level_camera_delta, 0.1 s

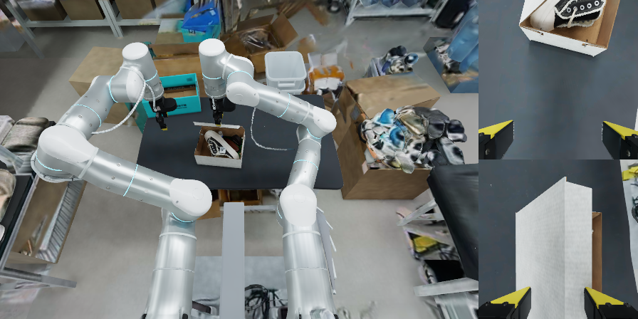R -123 978 846, -1 100 0, -13 0 -99, 50. L -409 996 857, 0 100 0, 12 0 -99, 85. Camera 1266, -2 85 53, 100 2 0

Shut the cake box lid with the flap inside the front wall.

R501510498500500499501 L500500500500500500501
